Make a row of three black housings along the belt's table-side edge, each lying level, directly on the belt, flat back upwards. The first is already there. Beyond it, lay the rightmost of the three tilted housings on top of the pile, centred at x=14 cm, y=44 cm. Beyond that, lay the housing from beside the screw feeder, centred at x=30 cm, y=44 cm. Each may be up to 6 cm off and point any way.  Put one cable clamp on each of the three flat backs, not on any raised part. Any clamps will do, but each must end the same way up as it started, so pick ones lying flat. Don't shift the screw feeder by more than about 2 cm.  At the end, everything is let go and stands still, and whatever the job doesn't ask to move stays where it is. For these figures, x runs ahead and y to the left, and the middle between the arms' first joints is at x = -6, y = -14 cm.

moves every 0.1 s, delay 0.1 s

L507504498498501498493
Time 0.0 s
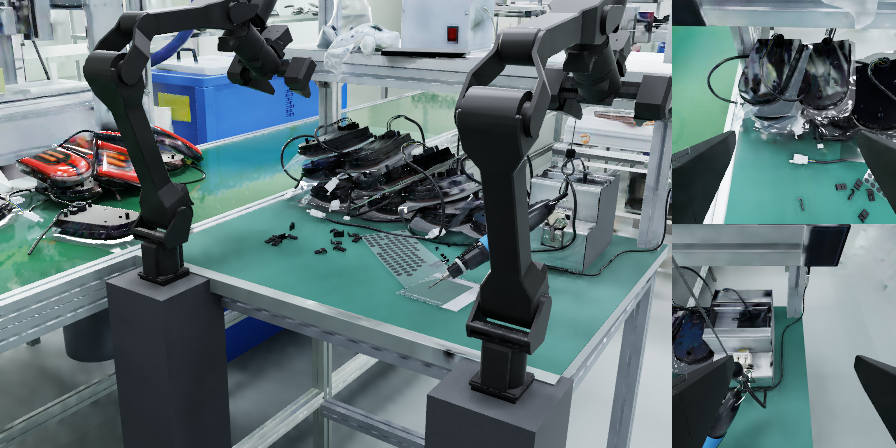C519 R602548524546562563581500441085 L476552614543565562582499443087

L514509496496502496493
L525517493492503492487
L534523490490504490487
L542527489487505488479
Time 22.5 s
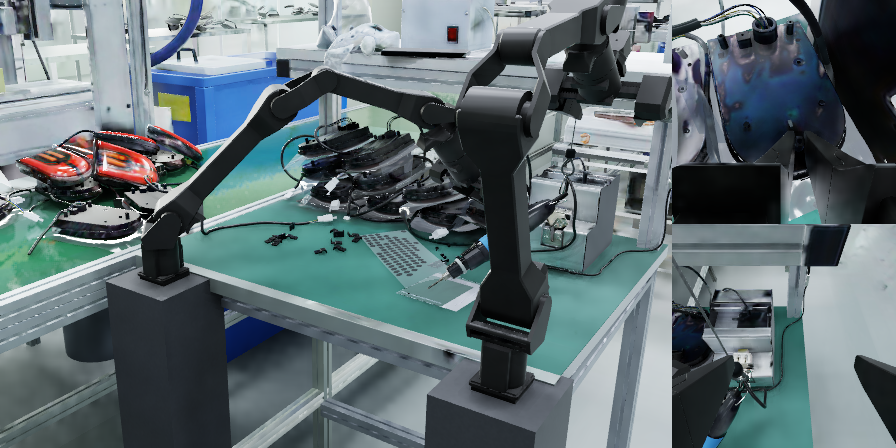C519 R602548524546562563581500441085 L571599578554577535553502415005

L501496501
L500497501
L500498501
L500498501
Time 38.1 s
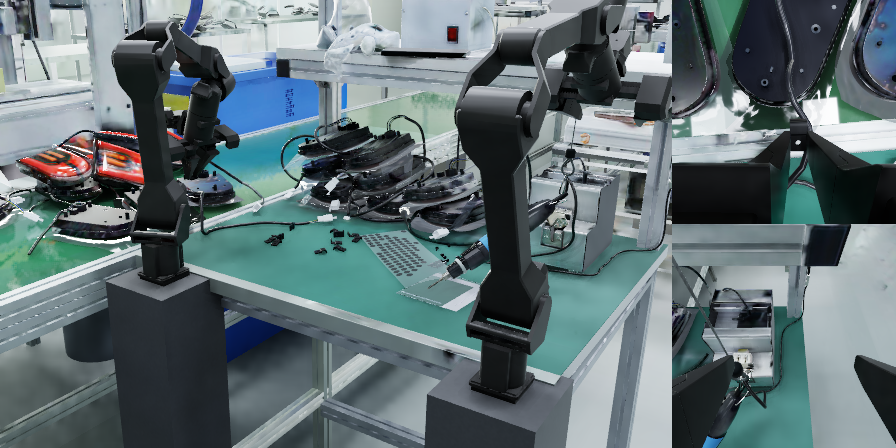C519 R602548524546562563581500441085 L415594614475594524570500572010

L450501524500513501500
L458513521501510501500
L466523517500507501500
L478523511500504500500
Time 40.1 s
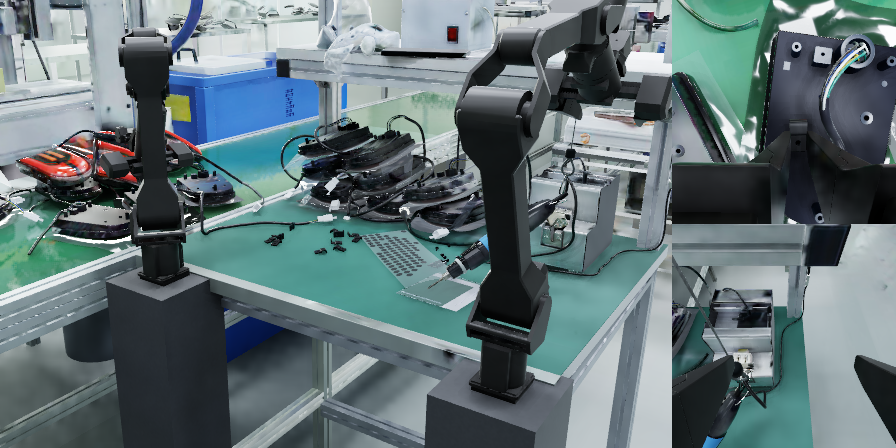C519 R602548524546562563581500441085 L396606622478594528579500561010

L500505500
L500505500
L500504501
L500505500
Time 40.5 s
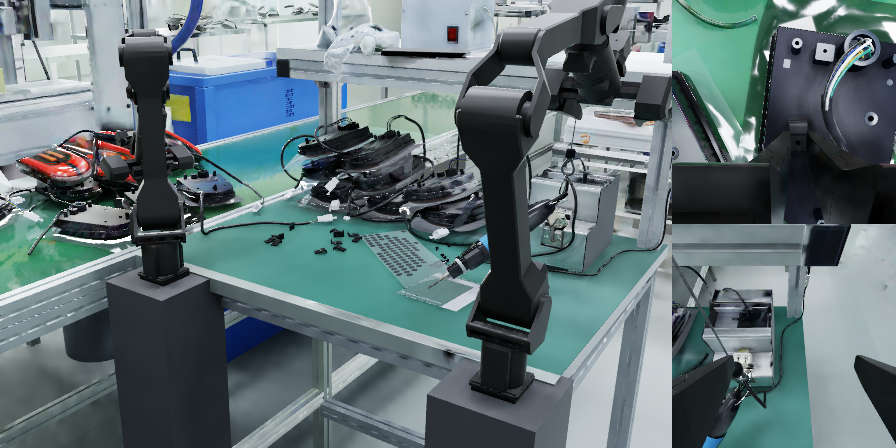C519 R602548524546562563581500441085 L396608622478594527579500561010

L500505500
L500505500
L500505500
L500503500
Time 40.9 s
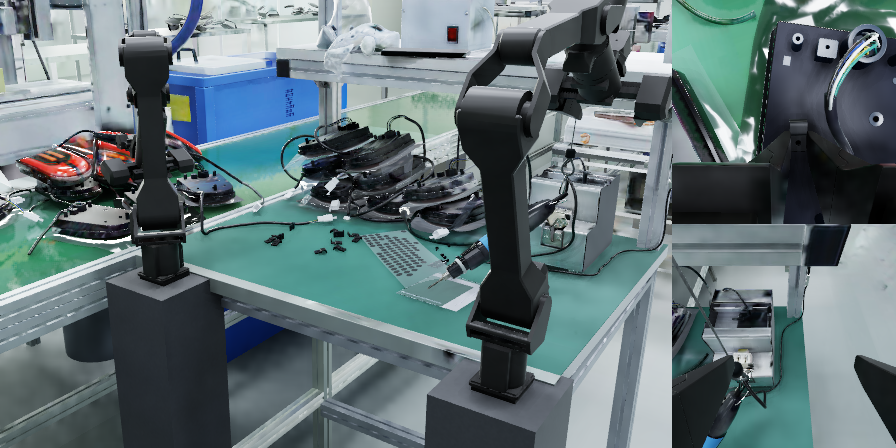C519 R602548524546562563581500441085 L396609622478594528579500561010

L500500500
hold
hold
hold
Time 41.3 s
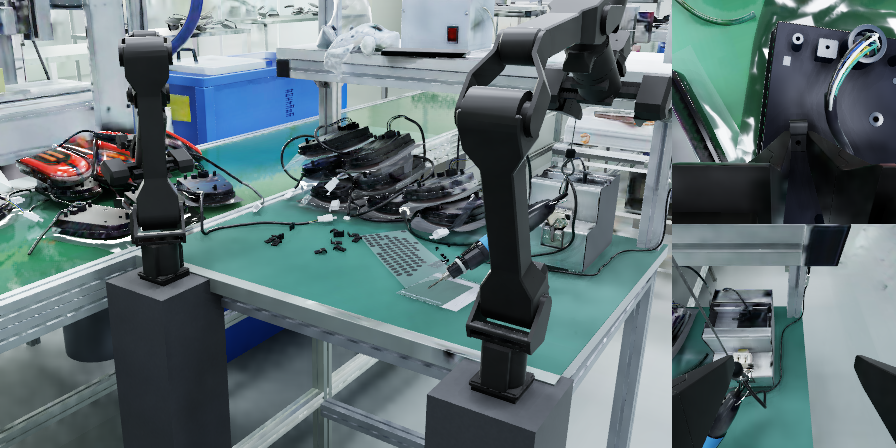C519 R602548524546562563581500441085 L396609622478594528579500561010

L500499500501500500513
L500498500501500500513
L500499500500500500508
hold
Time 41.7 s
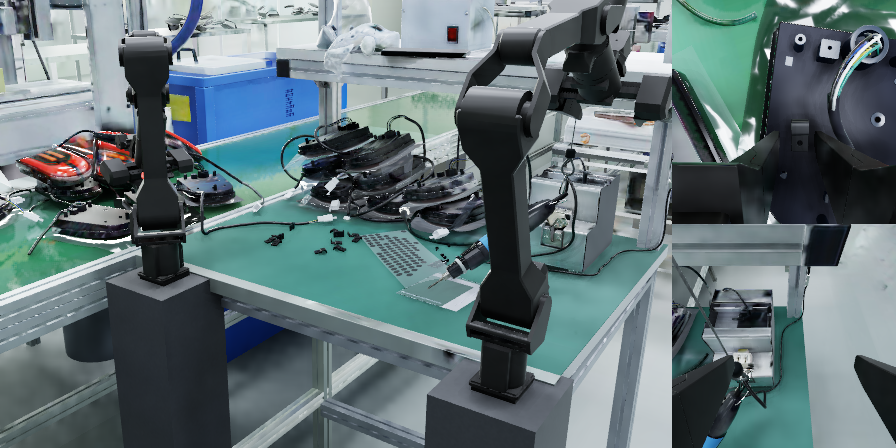C519 R602548524546562563581500441085 L396609622478593528579500562022

hold
hold
hold
L501491500
L501483499500501500500
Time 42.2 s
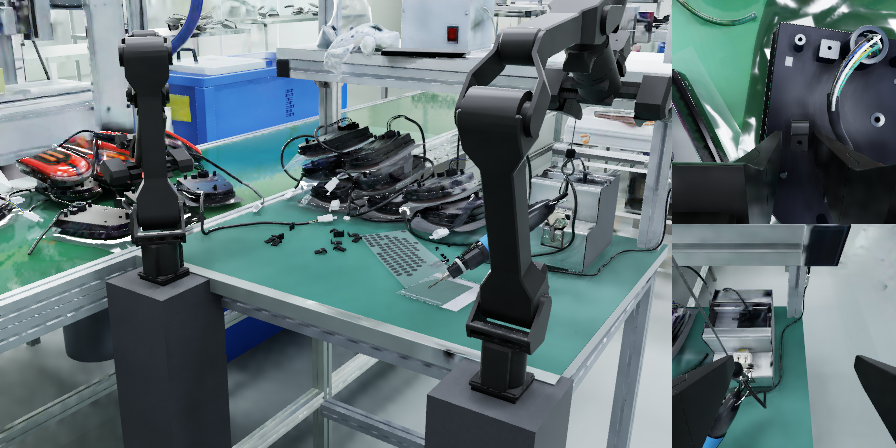C519 R602548524546562563581500441085 L396608622478594528579500562022

L503469497500503500500
L504458496500505500500
L519466487500514500500
L534479479500523501500
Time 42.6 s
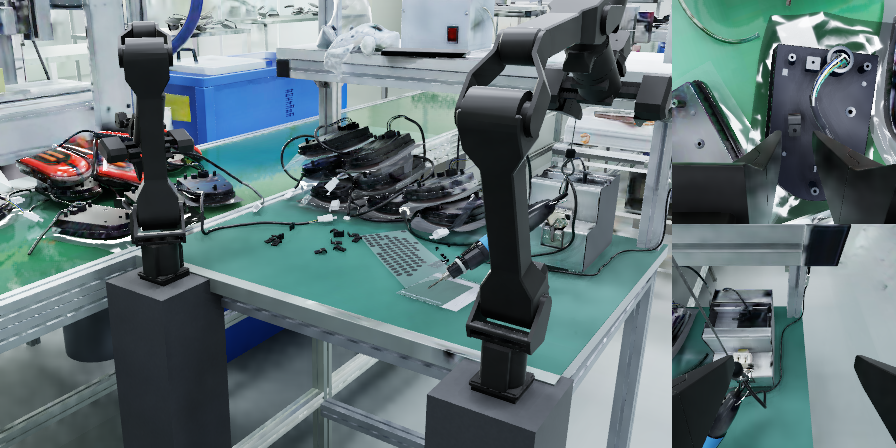C519 R602548524546562563581500441085 L399594620480593530584501555022

L543494474500529501500
L544501474500530500500
L544505474499530500500
L543505474499530500500
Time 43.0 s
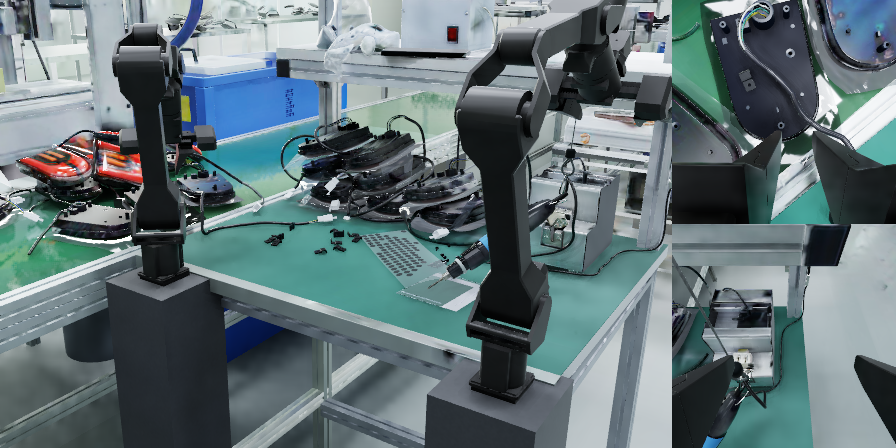C519 R602548524546562563581500441085 L417593610494594535599501516022

L542505474500529501500
L542504474500529500500
L543504474500530500500
L543504474500530500500
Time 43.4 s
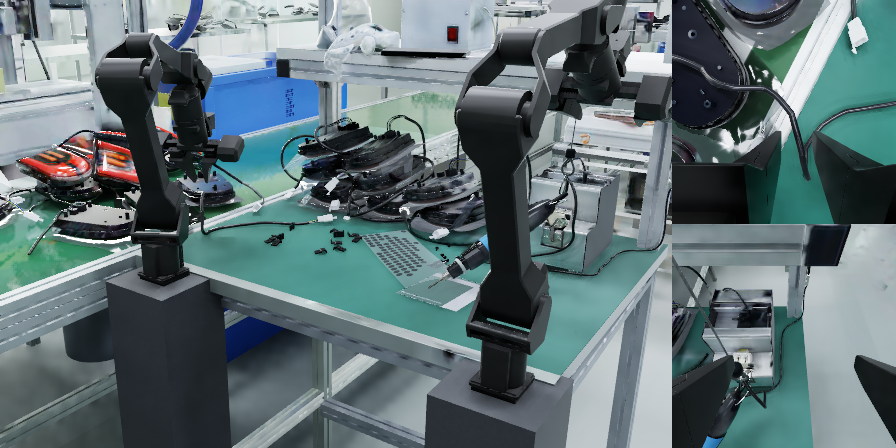C519 R602548524546562563581500441085 L434595600508594534597501475022

L544507473500530500500
L544507473500529501500
L544515473499528501500
L543521474500527500500
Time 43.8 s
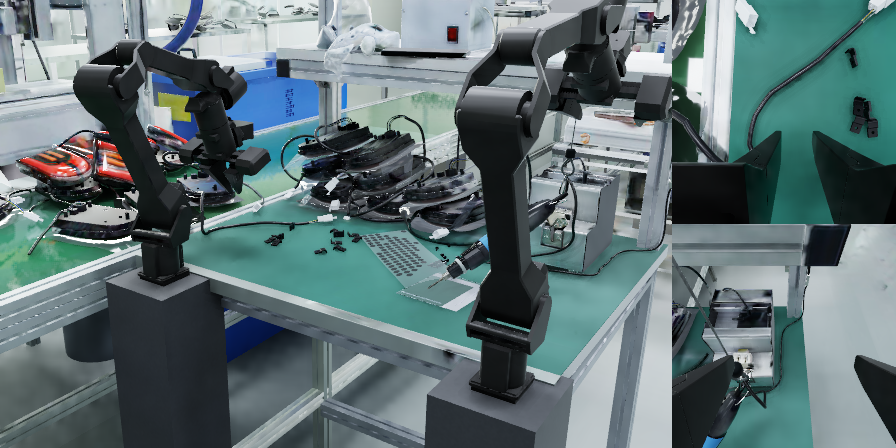C519 R602548524546562563581500441085 L455599589521594527576502435022

L534530478500521500500
L527534483500515500500
L517528490499509500500
L511519493500506500500
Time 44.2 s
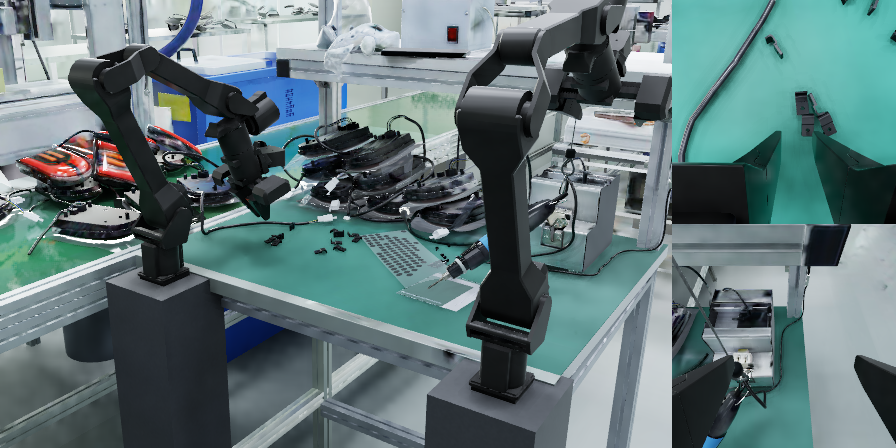C519 R602548524546562563581500441085 L464610583526594522562501421022

L505509497
L502503498
hold
hold
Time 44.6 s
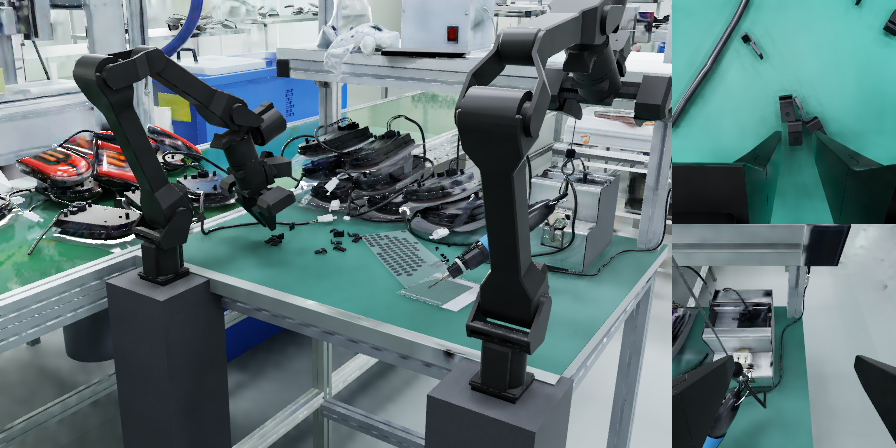C519 R602548524546562563581500441085 L466612582527594522560501420022

L499502500
L498504500500499500500
L498505500
L499504500500499500500
L499503500
L499503500
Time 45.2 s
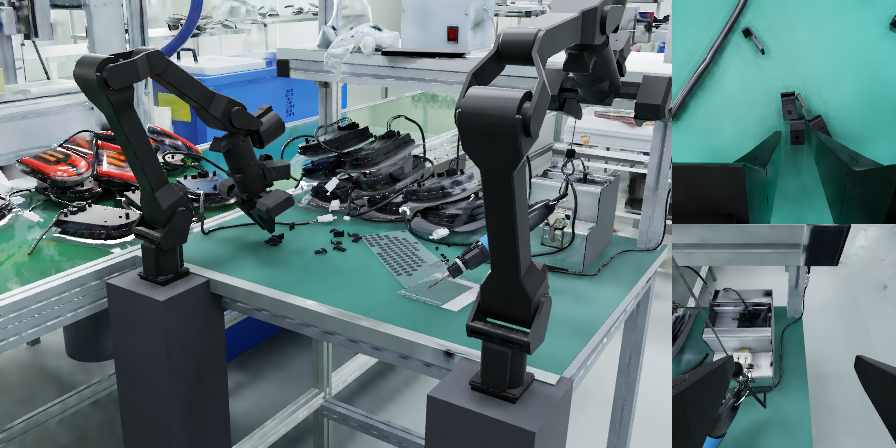C519 R602548524546562563581500441085 L465614582527594522561501421022

L499504500
L499506499499499500500
L499505499
L500503499
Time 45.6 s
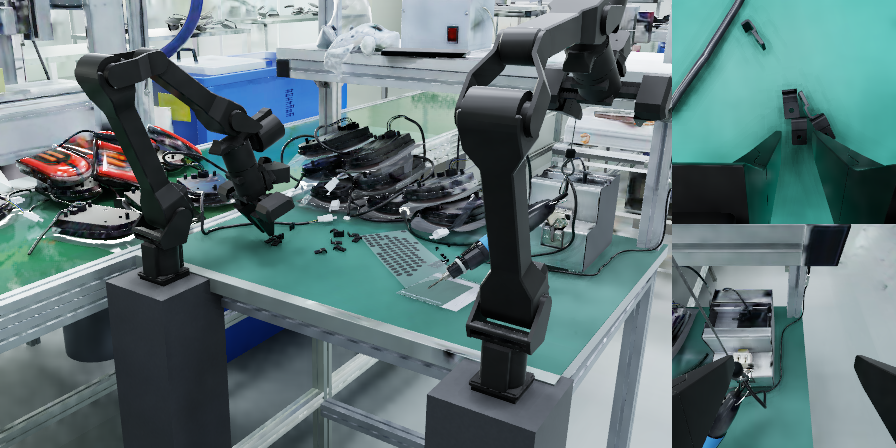C519 R602548524546562563581500441085 L465615582527594522561501421022

L500503499
L500504500
L499505500
L499506500
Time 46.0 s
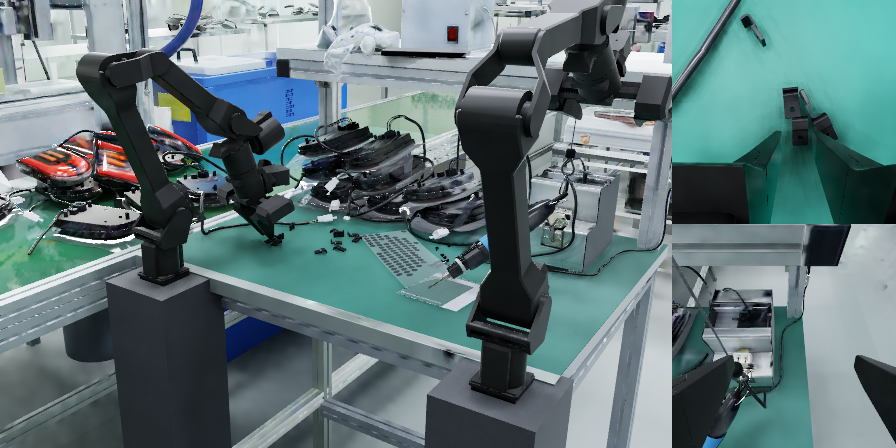C519 R602548524546562563581500441085 L465617582527594522562501421022

L500504500
L500503500
L500503499
L500503499
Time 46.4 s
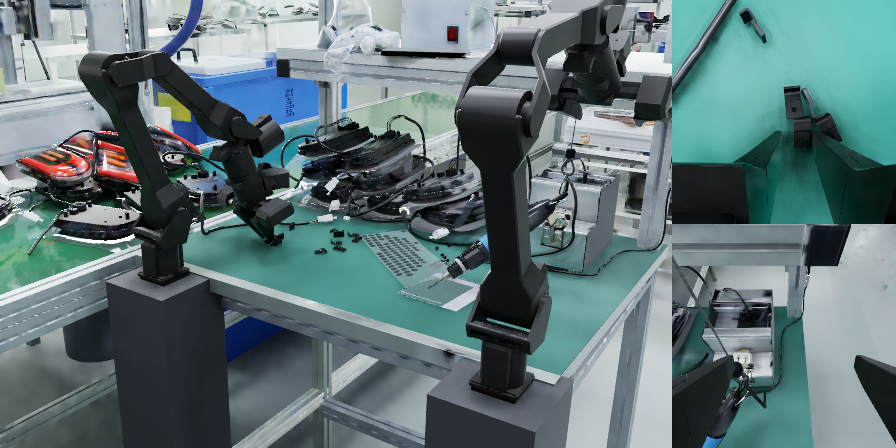C519 R602548524546562563581500441085 L464618583527594522562501421022

L500504499
L500504500
L500500500
L500500500
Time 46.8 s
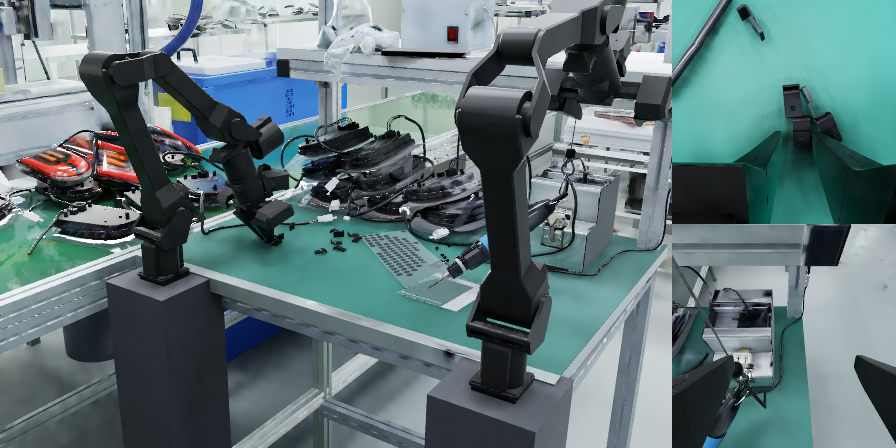C519 R602548524546562563581500441085 L464618582527594522562501421022

L500500500
L500499500
hold
L500498500501500499494
L499498500500500499494
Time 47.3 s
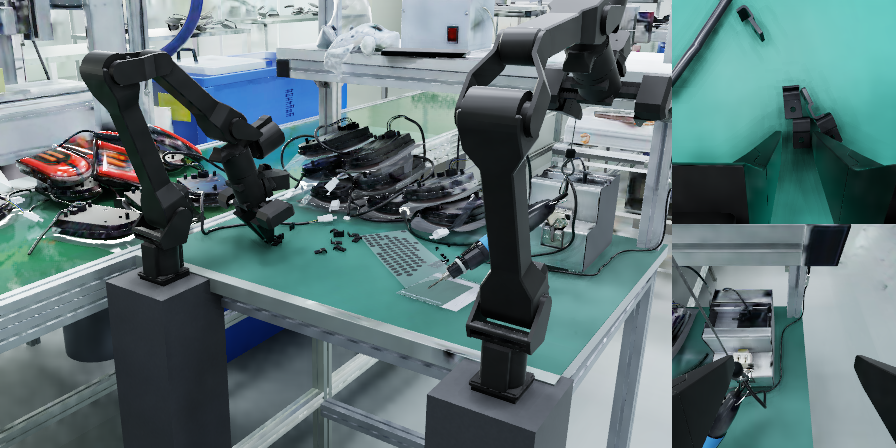C519 R602548524546562563581500441085 L465618582527594522562501421018

L499499500500500500490
L500499500500500500493
hold
hold
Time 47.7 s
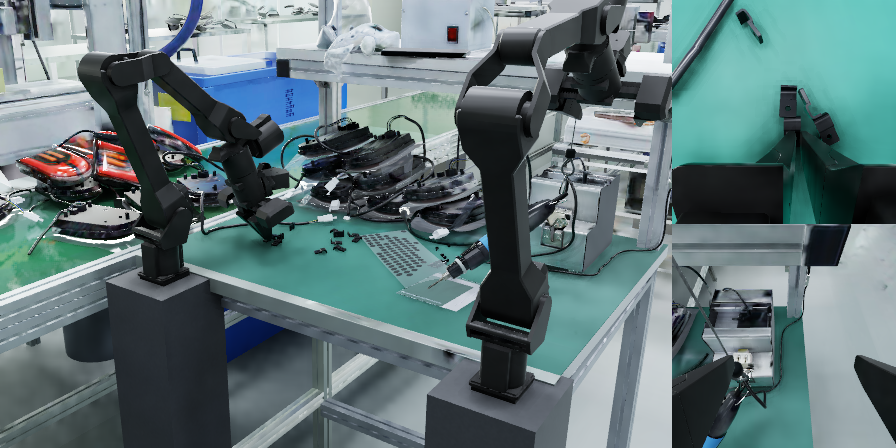C519 R602548524546562563581500441085 L465618582528594522561500421005

L500485500
L500470500
L500476501
L500492500
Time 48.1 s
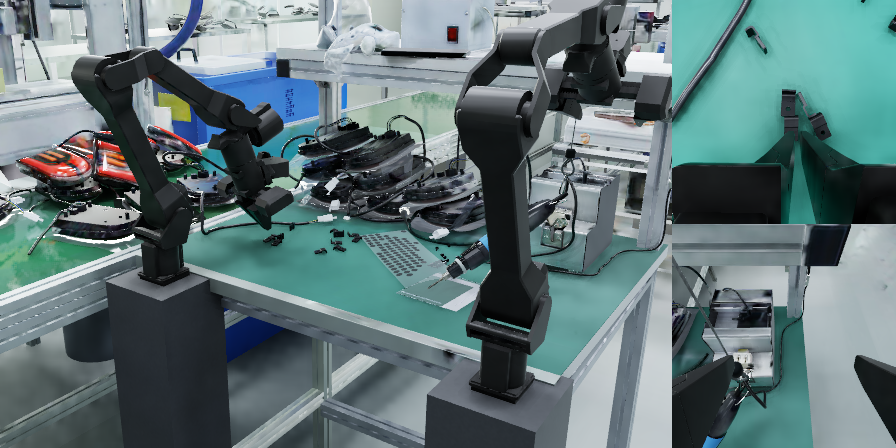C519 R602548524546562563581500441085 L465610582527594522562500421005

hold
hold
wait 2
L500501500500500500507
L500504501500500501507
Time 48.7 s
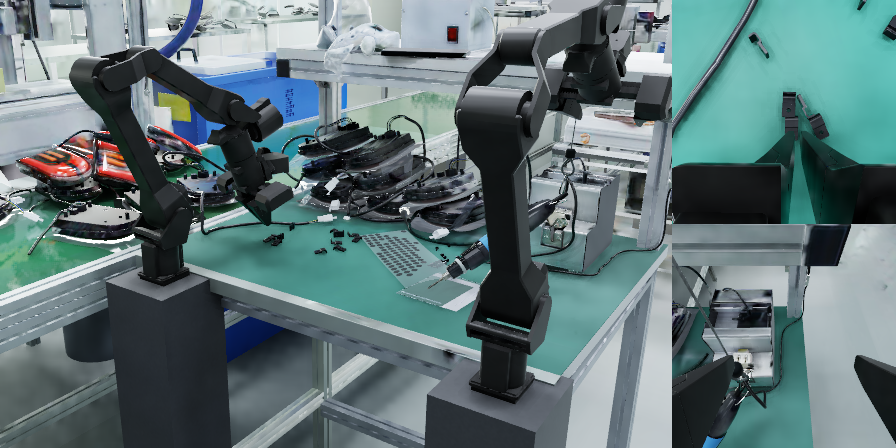C519 R602548524546562563581500441085 L465610582528594522562500421009

L500505501
L500505501
L501502501
L501502501500501500506
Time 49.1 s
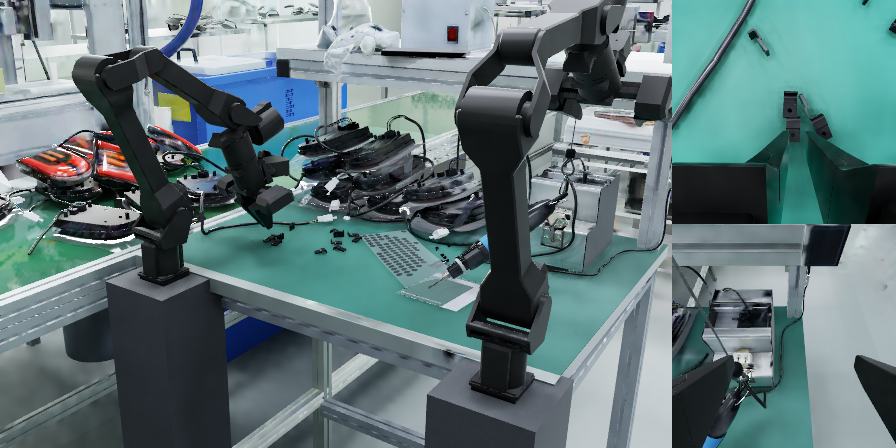C519 R602548524546562563581500441085 L465612583527594522562501421012

L501503501500501500506
L500504501
L500505501500501500500
L500503501
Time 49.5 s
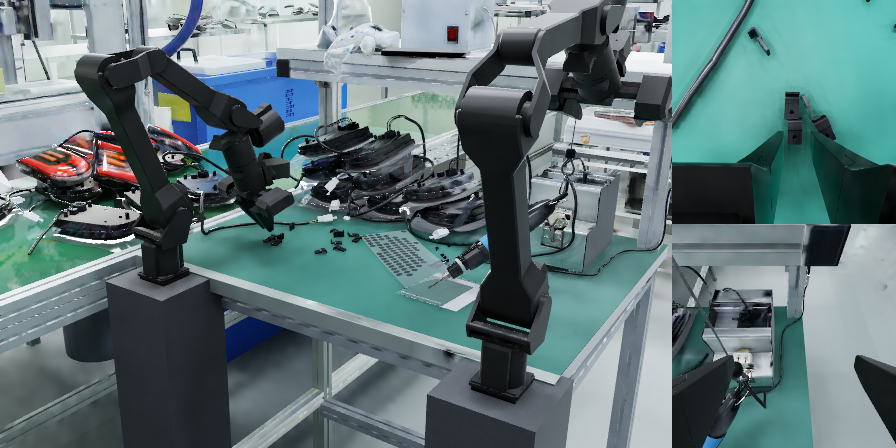C519 R602548524546562563581500441085 L465613583527594522561501421018

L501503501
L501504501
L500505500
L500505500500501500500
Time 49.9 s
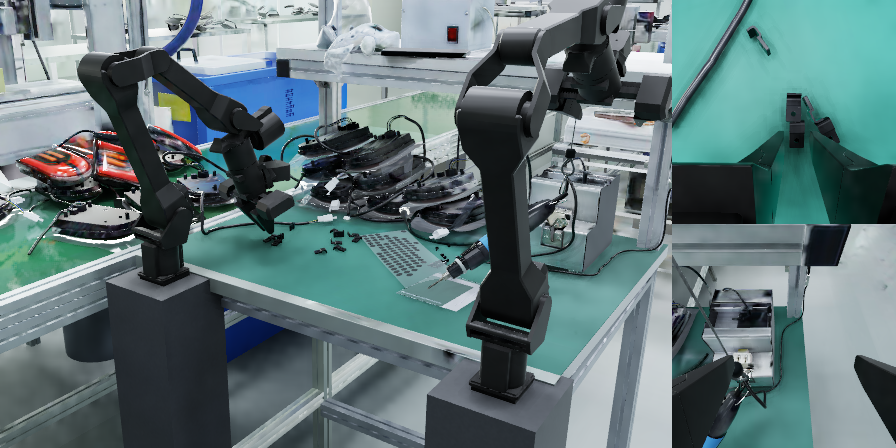C519 R602548524546562563581500441085 L465615584527594522561501420018

L501503500
L500503500
L500504500
L500504500
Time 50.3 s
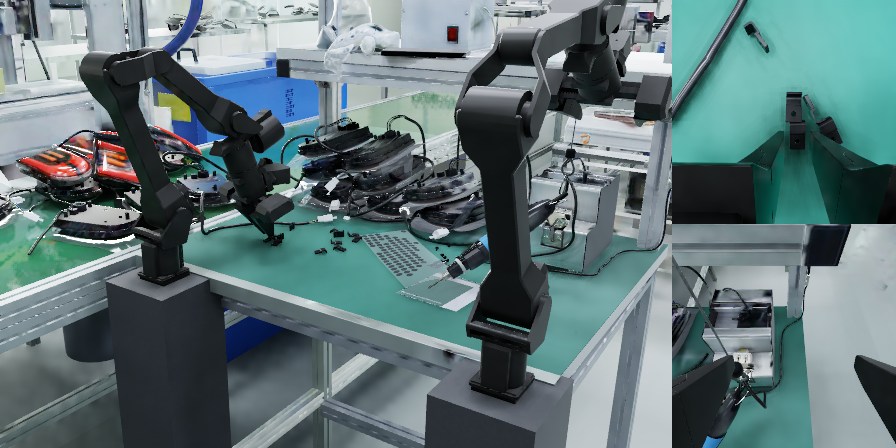C519 R602548524546562563581500441085 L465616584527594522560501420018

L500504500
L500505500
L501504500
L501502500
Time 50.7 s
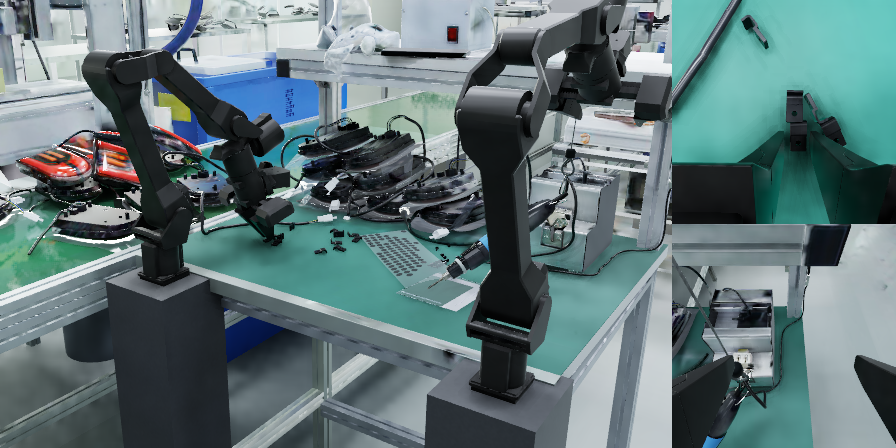C519 R602548524546562563581500441085 L465618584527594522560501420018

L500503500
L500504500
L500503500
L500500500
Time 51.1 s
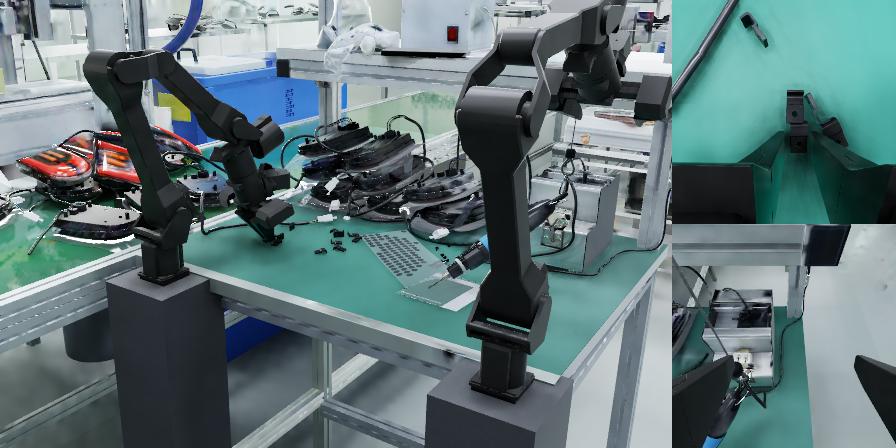C519 R602548524546562563581500441085 L465618584527594522560501420018

hold
L500500500
L499499499
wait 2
L500499500
L500499500500500500490
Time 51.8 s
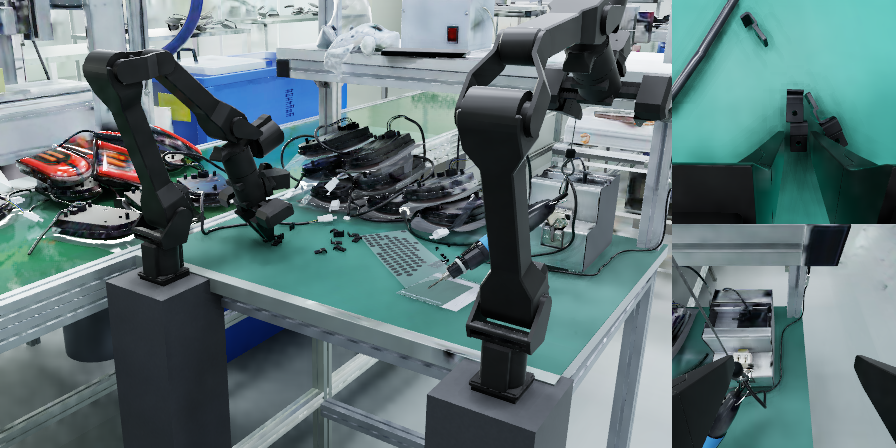C519 R602548524546562563581500441085 L465618584527594521560501420018

L501499501501500500490
hold
hold
L497485498
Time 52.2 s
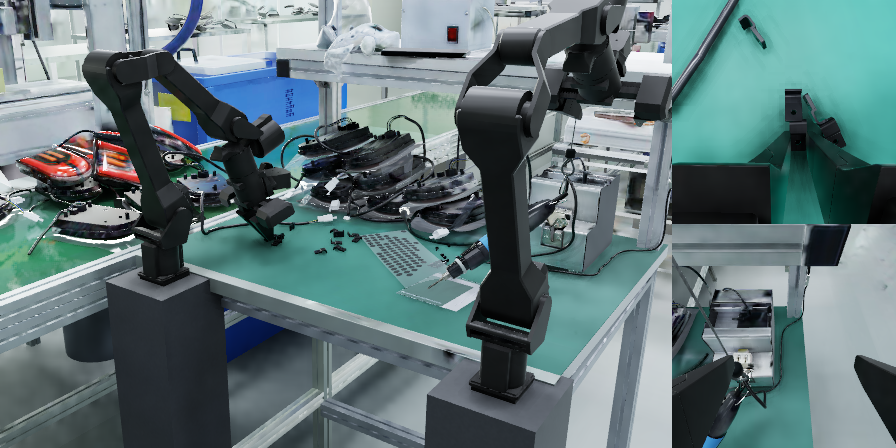C519 R602548524546562563581500441085 L465618584527594522560501420010

L495469496
L497476498
L499493499
hold
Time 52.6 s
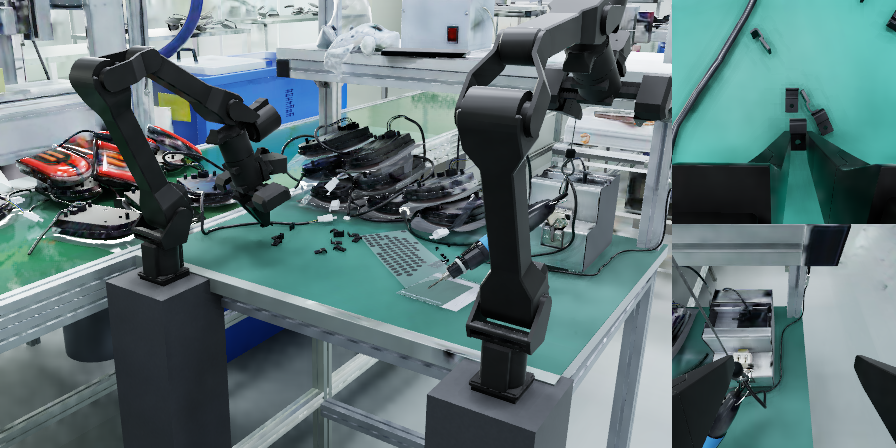C519 R602548524546562563581500441085 L464610583527594522560502420010

hold
hold
L494494501500499500500
L488489502500497500500
L477480505500494500500
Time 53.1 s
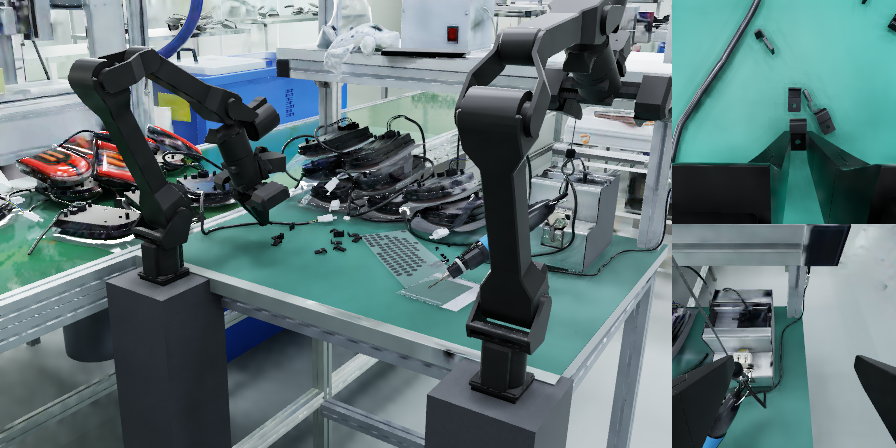C519 R602548524546562563581500441085 L460607583526594523562502422010

L469475506500492500500
L458476508500489500500
L451480508500486500500
L446487509500484500500
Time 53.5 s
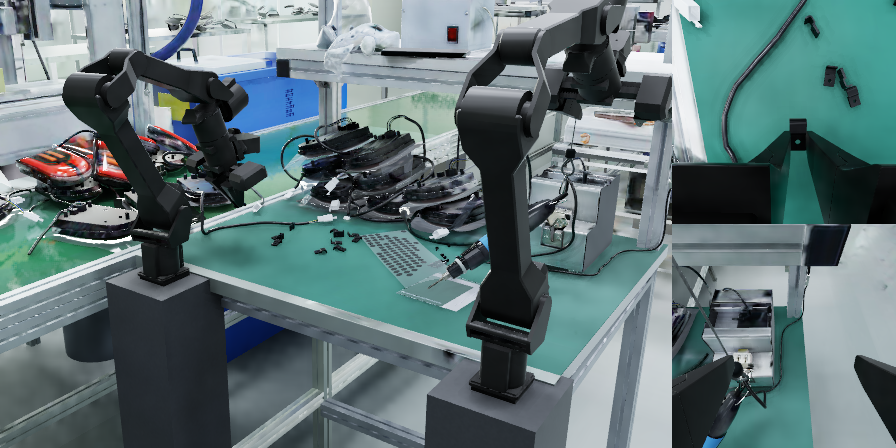C519 R602548524546562563581500441085 L445599586522594526573501431010

L446491509500483500500
L446494509500483500500
L446494510500483500500
L445494510500483500500
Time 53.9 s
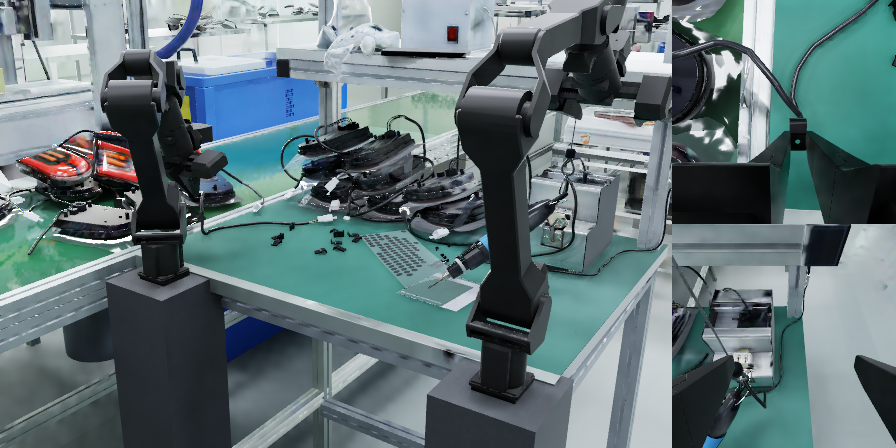C519 R602548524546562563581500441085 L420596589515594531589501453010

L445494510500483500500
L445494509500483500500
L445494510500483500500
L445498510500483501500
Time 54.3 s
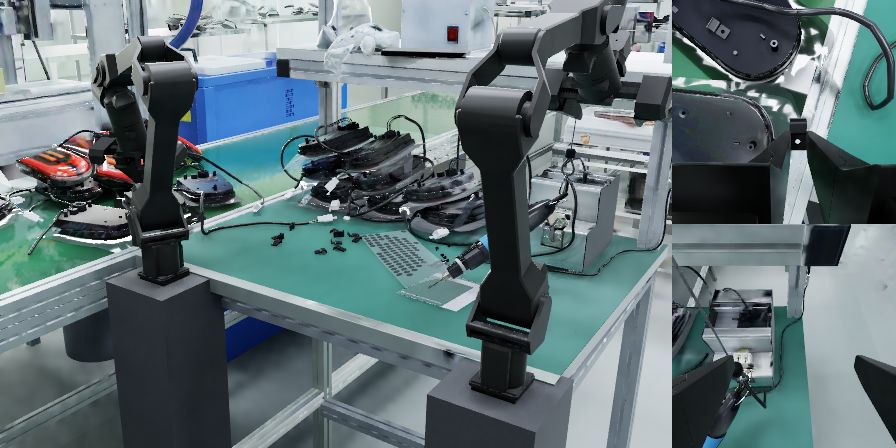C519 R602548524546562563581500441085 L401594591509594533596500473010

L445502510500483501500
L454514508500488500500
L463524507500491500500
L477523505500495500500
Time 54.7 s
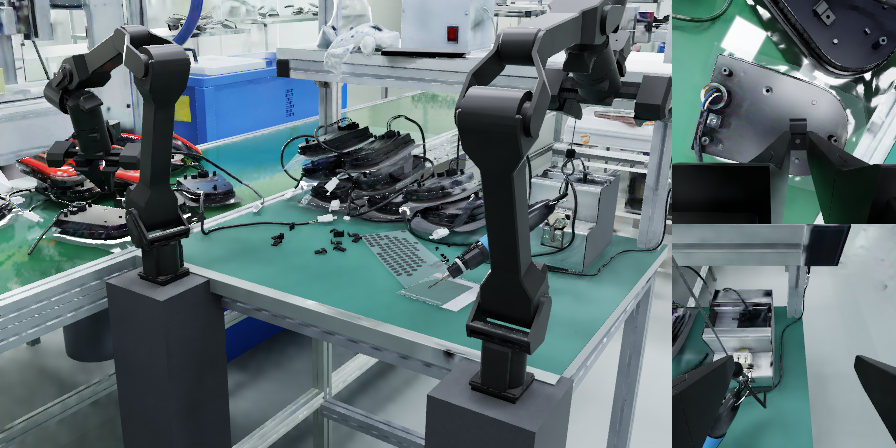C519 R602548524546562563581500441085 L382600594502594533600501491010

L485516503500497500500
L493508501
L498503501
hold
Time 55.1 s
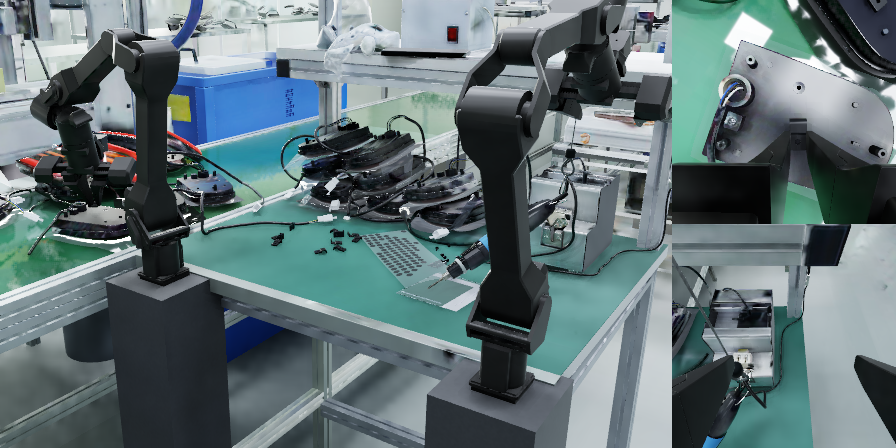C519 R602548524546562563581500441085 L378604594501594533600501494010

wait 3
L500501500
L500503500
L500505500
L500505500
L500505500
